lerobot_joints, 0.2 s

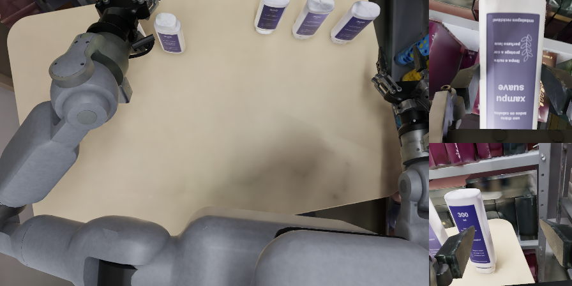R joints -94 69 44 135 27 -26 -2, 452 -244 179, 96 18 -23, 17 -98 -4, 73. L joints 54 -28 -38 -137 59 -39 64, 493 291 309, 86 -8 -50, -5 97 -24, 58. Camera 146 117 1045, 7 0 -100, 11 -99 0
{"right_j1.pos": -93.8, "right_j2.pos": 69.4, "right_j3.pos": 43.7, "right_j4.pos": 134.9, "right_j5.pos": 26.6, "right_j6.pos": -25.7, "right_j7.pos": -2.5, "right_grip.pos": 82, "left_j1.pos": 53.9, "left_j2.pos": -28.3, "left_j3.pos": -38.2, "left_j4.pos": -137.3, "left_j5.pos": 59.1, "left_j6.pos": -38.9, "left_j7.pos": 64.2, "left_grip.pos": 66}

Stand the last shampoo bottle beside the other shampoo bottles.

{"right_j1.pos": -93.8, "right_j2.pos": 69.4, "right_j3.pos": 43.7, "right_j4.pos": 134.9, "right_j5.pos": 26.6, "right_j6.pos": -25.7, "right_j7.pos": -2.5, "right_grip.pos": 83, "left_j1.pos": 54.1, "left_j2.pos": -28.4, "left_j3.pos": -38.5, "left_j4.pos": -137.3, "left_j5.pos": 59.3, "left_j6.pos": -38.9, "left_j7.pos": 64.3, "left_grip.pos": 19}
